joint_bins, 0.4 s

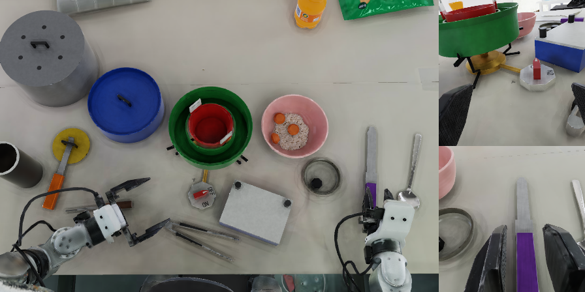R joints 12 -43 -11 -11 48 14 4, 290 -298 56, 93 0 -36, 0 -100 1, 29. L joints -37 74 -98 14 -55 -71 -8, 231 121 58, 56 -82 -11, -83 -54 -13, 80. Camera 93 -16 923, 29 3 -96, 10 -99 0

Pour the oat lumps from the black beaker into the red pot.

128 128 128 128 129 129 127 90 163 126 142 129 143 107 189 255
